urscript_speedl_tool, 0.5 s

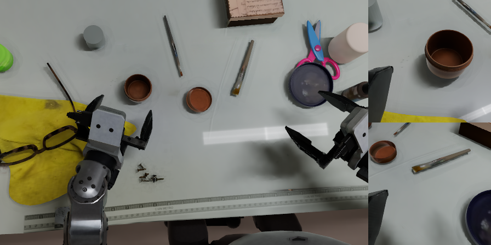R 260 597 102, -62 46 63, 70 -1 71, 81. L -49 642 114, 28 48 83, 95 -1 -32, 81. Camera 698, 8 99 14, 100 -9 0

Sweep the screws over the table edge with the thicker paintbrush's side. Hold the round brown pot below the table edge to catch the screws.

speedl(in_tool([-0.002, -0.007, 0.007, 0.00, -0.01, 0.00]), a=5) # right
rq_move(0) # right
speedl(in_tool([-0.001, 0.002, 0.003, 0.00, 0.00, -0.01]), a=5) # left
rq_move(0) # left
